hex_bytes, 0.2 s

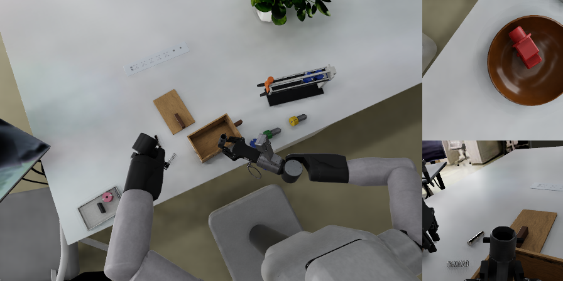R 46 963 204, -89 18 41, 45 23 86, 25. L -195 1045 140, 0 100 0, -89 1 45, 31. Camera 1120, 0 98 22, 100 0 0

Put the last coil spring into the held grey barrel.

800800800800800800D3C7627D78007FD8128D0908
